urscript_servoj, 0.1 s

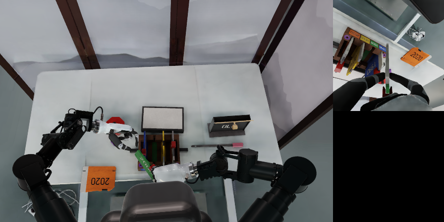R joints 81 -44 3 119 -133 -13 24, 221 -3 235, 23 31 -92, -61 78 11, 5, tips -28 137 180, -33 160 188, -34 130 137, -57 132 135, -75 133 133. L joints -73 35 -2 -58 53 -52 -33, 349 98 218, -79 -59 -16, 61 -78 -12, 22, tips 47 130 181, 54 168 189, 48 129 136, 70 131 131, 89 132 128. Camera 1 -12 1275, 43 -2 -90, -1 -100 2
servoj([1.4175, -0.7707, 0.0496, 2.0718, -2.3294, -0.2287, 0.4154]) # right
rq_move(242) # right
set_thumb([-0.028, 0.137, 0.180]) # right
set_index([-0.033, 0.160, 0.188]) # right
set_middle([-0.034, 0.130, 0.137]) # right
set_ring([-0.057, 0.132, 0.135]) # right
set_little([-0.075, 0.133, 0.133]) # right
servoj([-1.2757, 0.6026, -0.0320, -1.0131, 0.9220, -0.9117, -0.5766]) # left
rq_move(194) # left
set_thumb([0.047, 0.130, 0.181]) # left
set_index([0.054, 0.168, 0.189]) # left
set_middle([0.048, 0.129, 0.136]) # left
set_ring([0.070, 0.131, 0.131]) # left
set_little([0.089, 0.132, 0.128]) # left

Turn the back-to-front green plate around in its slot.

servoj([1.4241, -0.7707, 0.0416, 2.0718, -2.3274, -0.2331, 0.4126]) # right
rq_move(255) # right
servoj([-1.2804, 0.5885, -0.0296, -0.9789, 0.9404, -0.9258, -0.5998]) # left
rq_move(178) # left
set_index([0.053, 0.167, 0.189]) # left
